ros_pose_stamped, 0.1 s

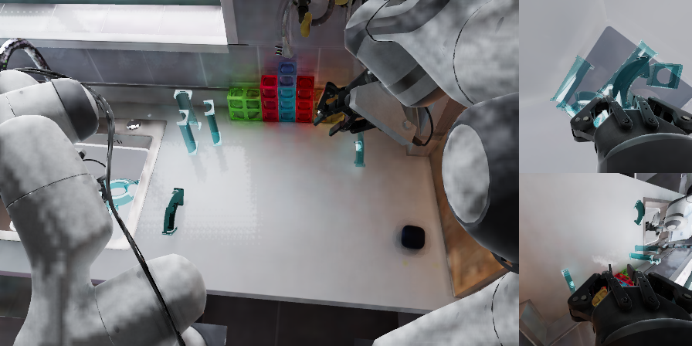R 470 -53 401, 0 57 -82, 18 81 56, 39. L 403 588 27, -11 -25 -96, -58 80 -14, 38. Camera -106 -12 1117, 53 11 -84, 10 -99 -6
right_pose: {position: {x: 0.4700, y: -0.0530, z: 0.4011}, orientation: {x: -0.085, y: -0.950, z: -0.299, w: 0.026}}
right_gripper: {position: 0.0389}
left_pose: {position: {x: 0.4029, y: 0.5885, z: 0.0272}, orientation: {x: 0.299, y: -0.944, z: 0.104, w: 0.093}}
left_gripper: {position: 0.0383}

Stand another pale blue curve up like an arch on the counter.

right_pose: {position: {x: 0.4664, y: -0.0476, z: 0.3984}, orientation: {x: -0.086, y: -0.952, z: -0.292, w: 0.030}}
right_gripper: {position: 0.0430}
left_pose: {position: {x: 0.4042, y: 0.5856, z: 0.0378}, orientation: {x: 0.298, y: -0.944, z: 0.104, w: 0.093}}
left_gripper: {position: 0.0000}
